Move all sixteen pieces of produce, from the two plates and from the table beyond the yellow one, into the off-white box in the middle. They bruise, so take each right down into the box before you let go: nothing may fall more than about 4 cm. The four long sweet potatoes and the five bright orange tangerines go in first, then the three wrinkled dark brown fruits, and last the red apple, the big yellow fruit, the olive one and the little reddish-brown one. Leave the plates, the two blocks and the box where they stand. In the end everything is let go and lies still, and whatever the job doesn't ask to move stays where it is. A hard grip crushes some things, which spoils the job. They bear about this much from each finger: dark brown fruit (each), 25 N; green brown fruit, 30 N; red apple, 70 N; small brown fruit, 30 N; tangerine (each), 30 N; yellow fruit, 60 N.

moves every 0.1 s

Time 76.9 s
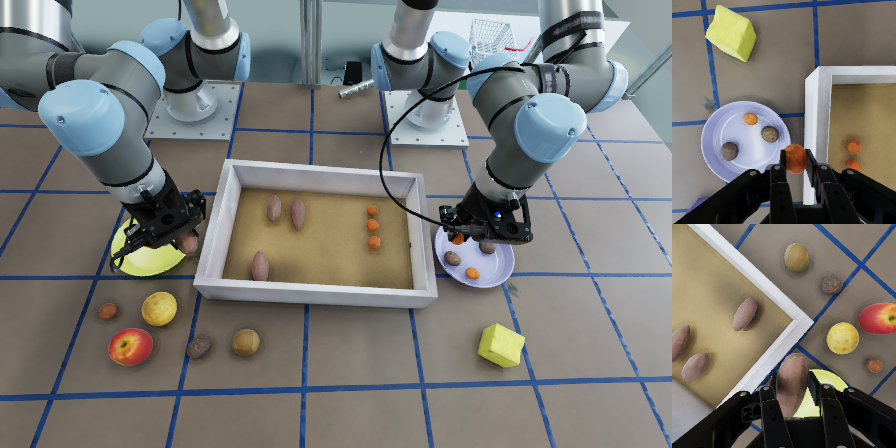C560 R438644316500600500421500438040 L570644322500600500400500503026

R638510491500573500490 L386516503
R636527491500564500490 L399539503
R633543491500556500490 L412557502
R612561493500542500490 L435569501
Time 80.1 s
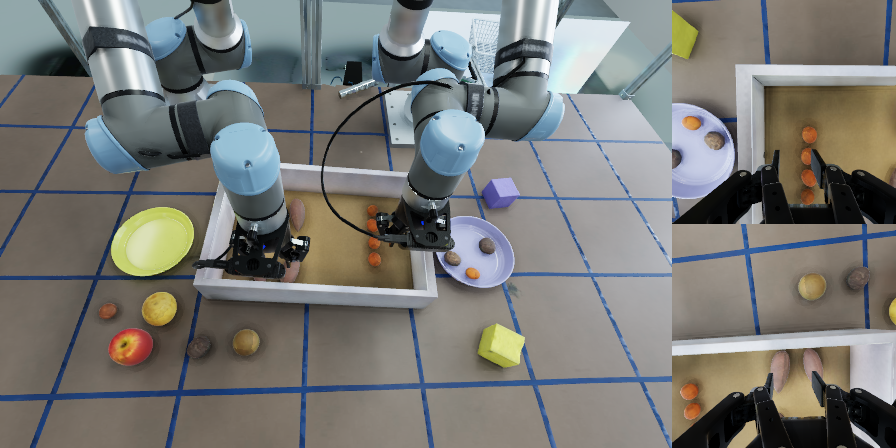C560 R479648306500600500400500508050 L548650321501600500400501502041

R429457434500526500500 L609468488499497500506
R423477428500531500500 L615489487499497500500
R419492425500535500500 L617504487499497500500
R421517427500537500500 L606528489500497500500
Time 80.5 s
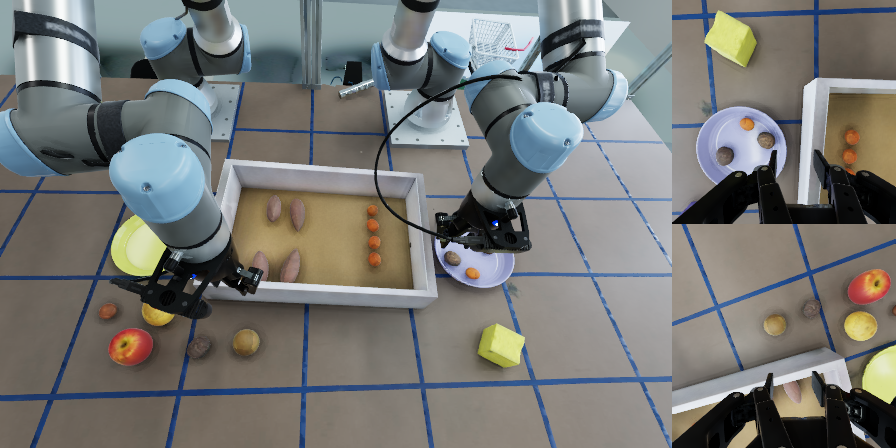C560 R461641289500600500405500532050 L575646318501600500400501499046

R424535430500538500500 L594547490500497500500
R438556444500537500500 L569559493
R452571456500535500500 L547564496
R468573471500530500500 L527555498
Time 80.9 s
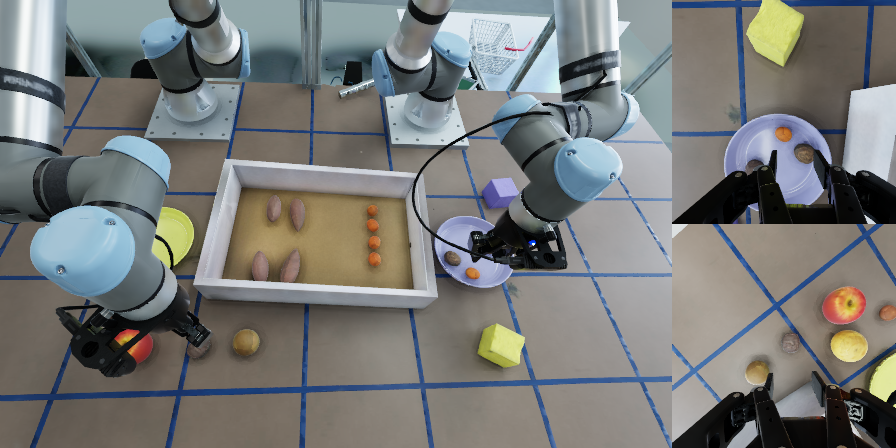C560 R446652275500600500419500559050 L593658316501600500400501497046

R480571482500526500500 L515545500500498500500
R489557490500519500500 L507530500
R494546496500513501500 L504518500
R497530499500508501500 L502509500
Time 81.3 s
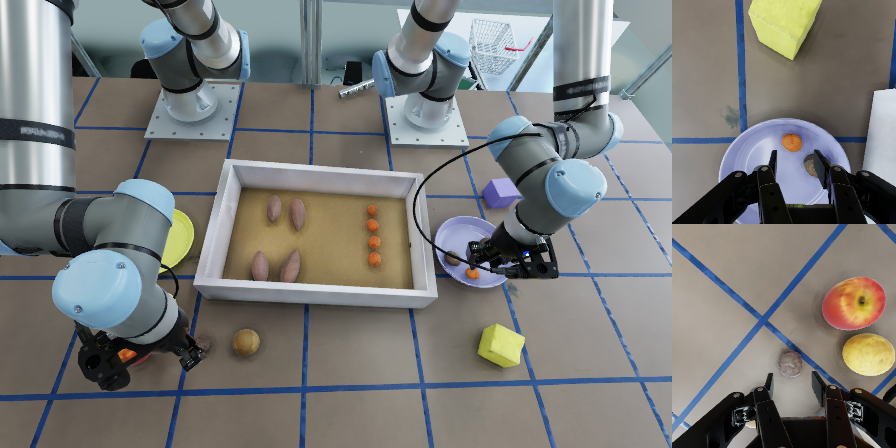C560 R442666271500600500431500572050 L595666316501600500400501496046

R499518500500504501500 L502504500
R499510501 L501502500
R500506501
R500504501
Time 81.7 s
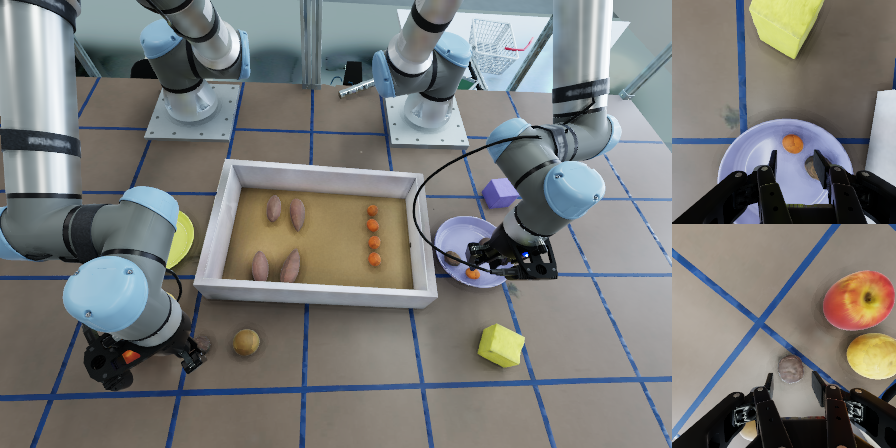C560 R442669271500600500433500574050 L596667316501600500400501496046

R500503501
R500502501
hold
hold
